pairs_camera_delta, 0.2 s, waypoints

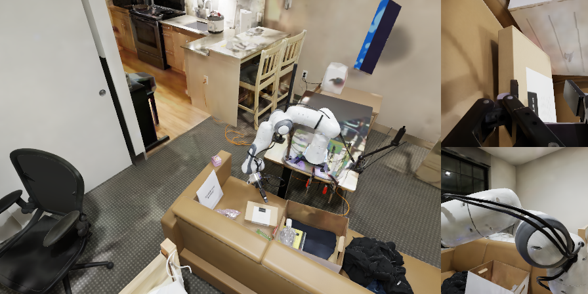R 346 410 1930, 36 89 -28, -12 -25 -96, 55. Camera 1680, 0 -75 -66

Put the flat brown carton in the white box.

position x=-1 y=+5 z=+7 rotation rx=+0.4 ry=+0.1 rz=+0.0 grip=+1
